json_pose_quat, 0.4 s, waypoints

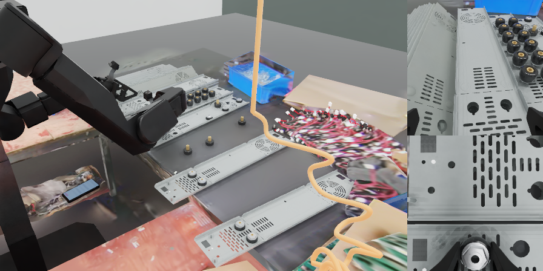R 434 16 33, -6 45 -89, 99 12 0, 28. L 437 238 112, 93 3 -38, 4 -100 1, 99. Camera -131 -1038 687, 52 69 -50, 80 -60 -1
{"right": {"position": [0.434, 0.016, 0.033], "rotation": [0.175, -0.646, -0.727, -0.153], "gripper": 0.028}, "left": {"position": [0.437, 0.238, 0.112], "rotation": [0.008, -0.829, -0.017, -0.559], "gripper": 0.099}}

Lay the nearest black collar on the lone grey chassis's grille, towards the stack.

{"right": {"position": [0.436, 0.014, 0.026], "rotation": [0.171, -0.648, -0.727, -0.151], "gripper": 0.000}, "left": {"position": [0.436, 0.238, 0.110]}}
